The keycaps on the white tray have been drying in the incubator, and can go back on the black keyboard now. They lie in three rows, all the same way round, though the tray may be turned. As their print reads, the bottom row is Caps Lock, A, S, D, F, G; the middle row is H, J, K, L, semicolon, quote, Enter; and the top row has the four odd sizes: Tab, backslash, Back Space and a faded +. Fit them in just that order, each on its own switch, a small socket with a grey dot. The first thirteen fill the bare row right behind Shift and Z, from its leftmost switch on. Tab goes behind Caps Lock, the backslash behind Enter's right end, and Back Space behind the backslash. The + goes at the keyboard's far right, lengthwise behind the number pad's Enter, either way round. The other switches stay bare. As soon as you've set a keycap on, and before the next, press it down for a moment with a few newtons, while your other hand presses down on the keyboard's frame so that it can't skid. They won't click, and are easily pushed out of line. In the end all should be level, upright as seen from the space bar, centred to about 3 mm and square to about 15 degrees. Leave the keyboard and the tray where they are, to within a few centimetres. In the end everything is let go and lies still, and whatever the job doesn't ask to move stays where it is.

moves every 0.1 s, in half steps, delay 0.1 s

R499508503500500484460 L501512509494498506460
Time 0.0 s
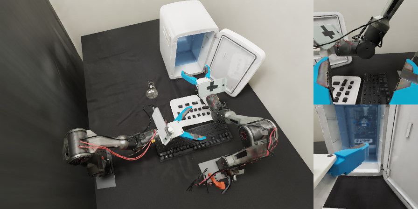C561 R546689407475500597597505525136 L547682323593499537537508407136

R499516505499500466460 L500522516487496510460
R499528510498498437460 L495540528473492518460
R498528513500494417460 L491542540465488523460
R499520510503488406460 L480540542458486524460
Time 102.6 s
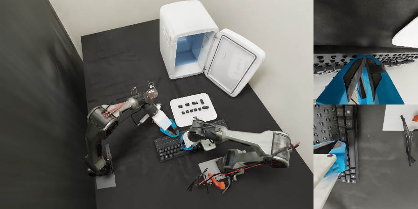C561 R533737310501600504530504405003 L524738323557573463571478567000

R498472501490500506525 L492544498501500509500
R521464513493500508514 L492544498501500509500
R540458521501500513500 L492544498499500510500
R550466566506502510500 L492544498499500510500
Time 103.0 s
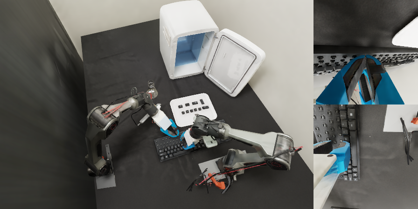C561 R535733312496600503530504405028 L524738323557573463571478567000

R560484599504502502500 L492544498501500509500
R533496624500500496500 L492544498501500509500
R495496639498498497500 L492544498501500509500
R465496647 L492544498499500510500
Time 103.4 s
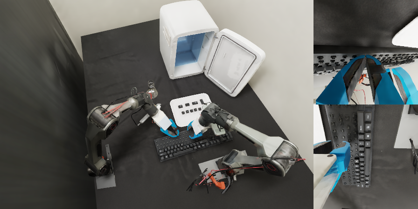C561 R543732330499600503529503404028 L524738323557573463571478567000

R453496650502502503500 L492544498499500510500
R455500633505502504500 L492544498501500509500
R457502617505504504500 L492542498501500509500
R469510585 L492542498501500509500
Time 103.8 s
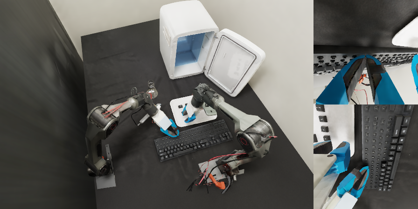C561 R536733352499600503529503404028 L524738323557573463571478567000

R478514561 L492542498499500510500
R486510536 L492542498499500510500
R488502523 L492542498501500509500
R489494518 L492542498501500509500
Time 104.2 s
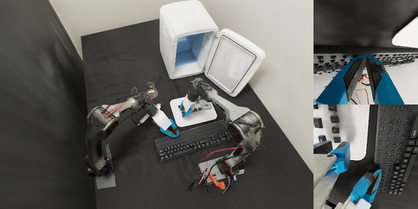C561 R535736358500600502528502404028 L524738323557573463571478567000

R490492515 L492542498501500509500
R490492515 L492542498501500509500
R493494511 L492542498501500509500
R495498507 L492542498499500510500
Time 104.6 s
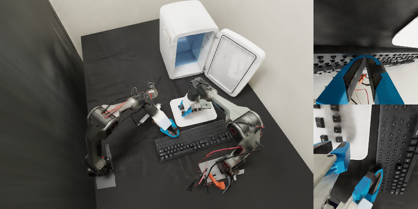C561 R534735359498600504528504404028 L524738323557573463571478567000

R498500504 L492542498499500510500
L492542498501500509500
L492542498501500509500
L492542498501500509500
R505508501497500499500 L492542498501500509500
R509516504 L492542498501500509500
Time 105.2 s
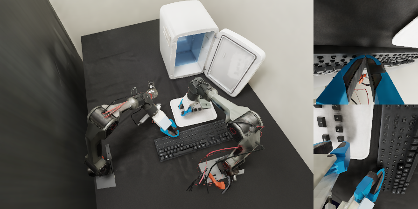C561 R534735360498600504527504404028 L524738323557573463571478567000

R510518506496498498500 L492542498501500509500
R512518505 L492542498499500510500
R509514499 L492542498499500510500
R507514500496500498500 L492542498501500509500
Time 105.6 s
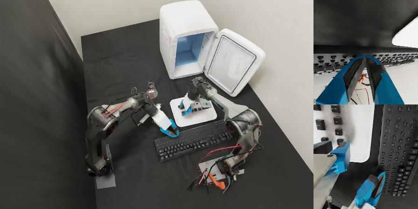C561 R535737361498600502528503404028 L524738323557573463571478567000

R508516498 L492542498501500509500
R509520499495500496500 L492542498501500509500
R506514499 L492542498501500509500
R504508500 L492542498501500509500
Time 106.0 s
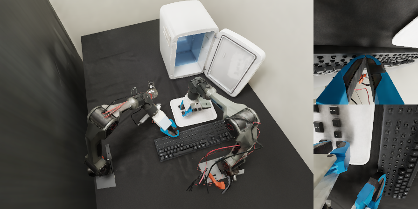C561 R536740361500600500528500404028 L524738323557573463571478567000

L492544498501500509500
L492544498499500510500
L492544498499500510500
L492542498501500509500
L492542498501500509500
L492544498501500509500
L492544498499500510500
R502500499500500500480 L492544498499500510500
R502500499500500500480 L492542498501500509500
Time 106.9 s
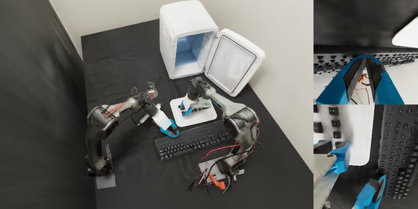C561 R536740361500600500528500404018 L524738323557573463571478567000

R500500500500500500491 L492542498501500509500
L492544498501500509500
L492544498501500509500
L492544498499500510500
R500500500500500500505 L492544498499500510500
L492544498501500509500
R502478499504500502500 L492544498501500509500
R501456497507500505500 L492544498501500509500
R506448474507498505500 L492544498499500510500
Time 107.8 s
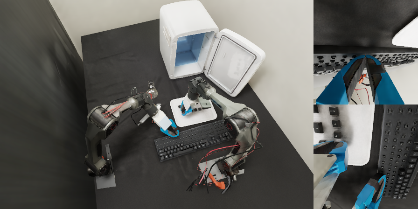C561 R536738361498600502528502404014 L524738323557573463571478567000

R510452450505498504500 L492544498501500509500
R521474405497498499500 L492544498501500509500
R524492370494498497500 L492544498501500509500
R528502352492500498500 L492544498499500510500
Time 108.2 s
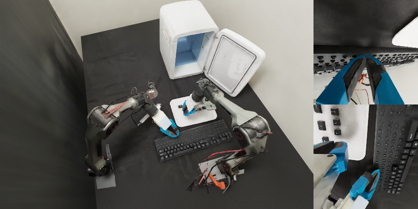C561 R538731351496600505529506405014 L524738323557573463571478567000

R528504349495500499500 L492544498499500510500
R520502352498500501500 L494544497501500509500
R510502353500500504500 L492544498501500509500
R493504372 L492544498501500509500
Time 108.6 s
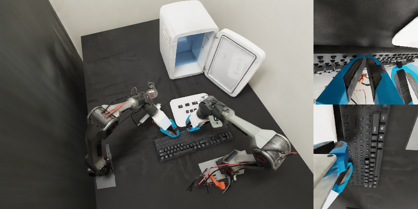C561 R540731327495600505531506405014 L524738323557573463571478567000

R480508394496502500500 L492544498499500510500
R479514429495504499500 L492544498499500510500
R485520453496504498500 L492544498501500509500
R495516475 L492544498501500509500
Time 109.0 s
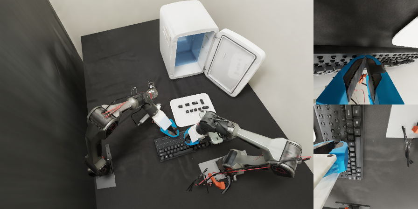C561 R537732313494600502530504405014 L524738323557573463571478567000

R498510489 L492544498501500509500
R502506496 L492544498499500510500
R506506499 L492544498499500510500
R506506499 L492544498501500509500
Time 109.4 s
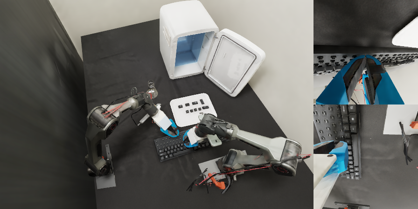C561 R536733312494600502529504404014 L524738323557573463571478567000

R506508499 L492544498501500509500
R504506500 L492544498501500509500
R503504498 L492544498499500510500
L492544498499500510500
L492544498501500509500
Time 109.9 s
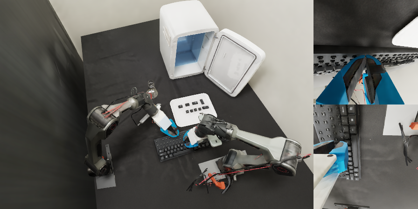C561 R536733312495600502529504404014 L524738323557573463571478567000

L492544498501500509500
L492544498501500509500
R497506499499500498500 L492544498499500510500
R494510497 L492544498499500510500
R491512496498500497500 L492544498501500509500
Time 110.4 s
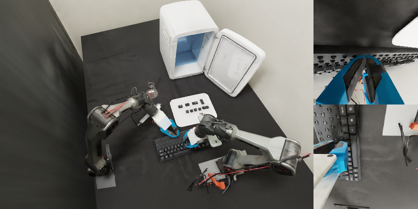C561 R536734311496600502529503404014 L524738323557573463571478567000

R492508498 L492544498501500509500
R493510500498500497500 L492544498501500509500
R491508501 L492544498499500510500
R492504502 L492544498499500510500
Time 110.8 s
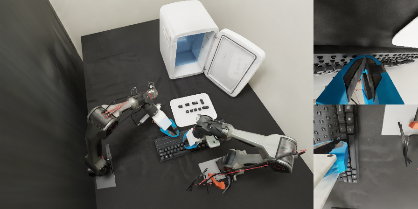C561 R536737310499600500530501404014 L524738323557573463571478567000

R492500502 L492544498501500509500
R495498503 L492544498501500509500
R495498503 L492544498501500509500
R495498503 L492544498499500510500
R497498502 L492544498499500510500
R497498502 L492544498501500509500
R497498502 L492544498501500509500
R497498502 L492544498501500509500
R497498502 L492544498499500510500
R497498502 L492544498499500510500
L492544498501500509500
L492544498501500509500
R498498501500500500514 L492544498501500509500
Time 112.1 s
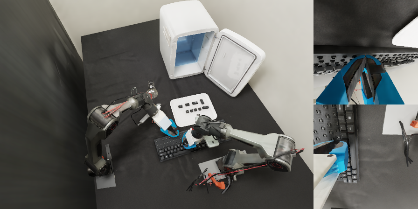C561 R535737311498600501530501404014 L524738323557573463571478567000

R500498500500500500506 L492544498499500510500
L492544498499500510500
R502502496 L492544498501500509500
R502500496 L492544498501500509500
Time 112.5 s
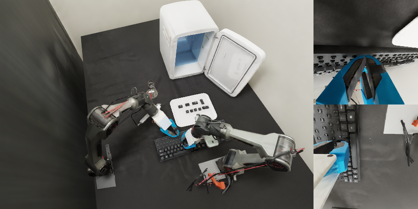C561 R535736311498600501530502405020 L524738323557573463571478567000

R502500496 L492544498501500509500
R502500496 L492544498499500510500
R501496497497500495500 L492544498499500510500
R500492500496500493500 L492544498501500509500
R500492500496500493500 L492544498501500509500
R502494499 L492544498501500509500
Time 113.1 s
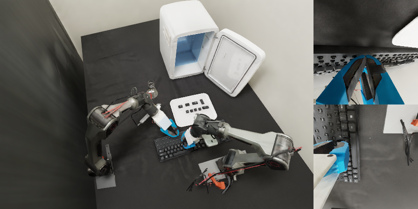C561 R534736311500600500530500404020 L524738323557573463571478567000

R503496498 L492544498499500510500
R503498498 L492544498499500510500
L492544498501500509500
L492544498501500509500
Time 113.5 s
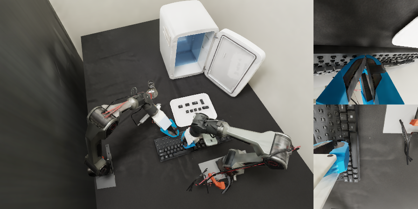C561 R535735311501600499530499404020 L524738323557573463571478567000

L492544498501500509500
L492544498499500510500
R506500503506500503487 L492544498499500510500
R510502506515500505487 L492544498501500509500
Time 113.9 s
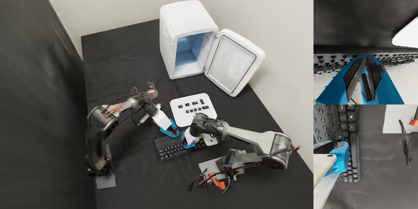C561 R535735311501600499530499405012 L524738323557573463571478567000

R510502506515500505495 L492544498501500509500
R507508508509500504500 L492544498501500509500
R501514506 L492544498499500510500
R499514505 L492544498499500510500
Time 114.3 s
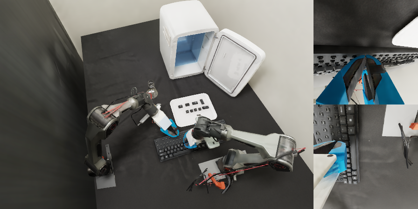C561 R536736311500600504530504405003 L524738323557573463571478567000

R500516504 L492544498501500509500
R502516503 L492544498501500509500
R502514503 L492544498501500509500
R504510502 L492544498499500510500
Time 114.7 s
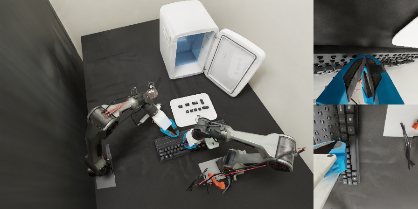C561 R536737311499600505530505405003 L524738323557573463571478567000

R502508503 L492544498499500510500
R502508503 L492544498501500509500
R504508502 L492544498501500509500
R504508502 L492544498501500509500
R501508502 L492544498499500510500
R501506502 L492544498499500510500
R501490502496500500525 L492546498501500509500
R501474502491500501525 L492544498501500509500
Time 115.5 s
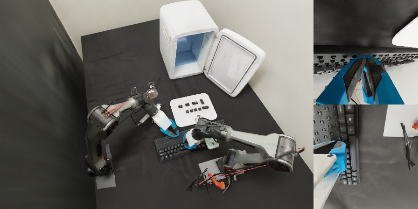C561 R535737312498600506530506405014 L524738323557573463571478567000

R518466515494502506514 L492546498501500509500
R534458527499502510500 L492544498501500509500
R539466567502506508500 L492544498499500510500
R539478600500506500500 L492544498499500510500
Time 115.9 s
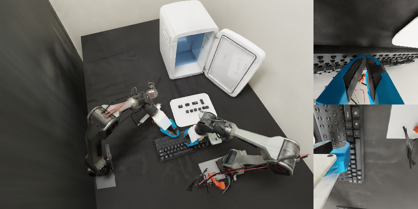C561 R540732318496600505527506404028 L524738323557573463571478567000

R518488623499508498500 L492544498501500509500
R499492634496506498500 L492544498501500509500
R488494639498508501500 L492544498501500509500
R482494640502508503500 L492544498499500510500
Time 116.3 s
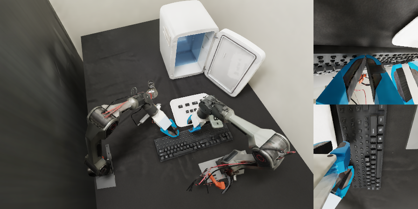C561 R543732340499600503523503403028 L524738323557573463571478567000

R484496625502508503500 L492544498499500510500
R485500610502508503500 L492544498501500509500
R488506579 L492544498501500509500
R491510552 L492544498501500509500
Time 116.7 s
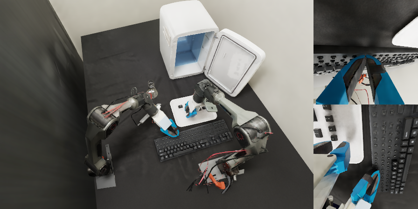C561 R541734359499600504518504402028 L524738323557573463571478567000

R494506526 L492544498499500510500
R495498515 L492544498499500510500
R493492508 L492542498501500509500
R492490507 L492542498501500509500
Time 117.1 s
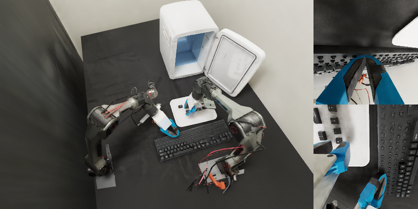C561 R541736361500600503518503402028 L524738323557573463571478567000

R492490507 L492542498501500509500
R492490507 L492542498501500509500
R492490507 L492542498501500509500
R496492505 L492542498501500509500
R499496503 L492542498499500510500
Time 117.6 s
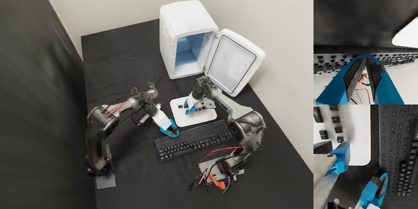C561 R540735362498600504518504402028 L524738323557573463571478567000

L492542498499500510500
L492542498501500509500
L492542498501500509500
L492542498501500509500
R504506500497500499500 L492542498501500509500
R508514502 L492542498501500509500
R511518503496500498500 L492544498499500510500
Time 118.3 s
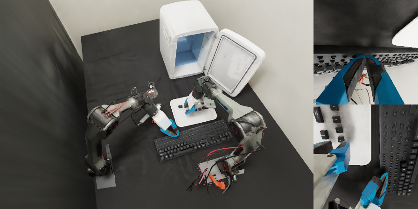C561 R541735362498600504518504402028 L524738323557573463571478567000

R513522502 L492542498499500510500
R509520499 L492542498501500509500
R508520498495500496500 L492544498501500509500
R510524494494500497500 L492544498501500509500
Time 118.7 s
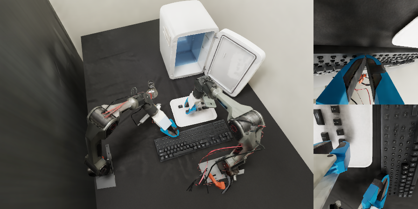C561 R542737363498600503518503402028 L524738323557573463571478567000

R511528496493500495500 L492544498501500509500
R510520497494500497500 L492544498499500510500
R507514496 L492544498499500510500
R505508497 L492544498501500509500
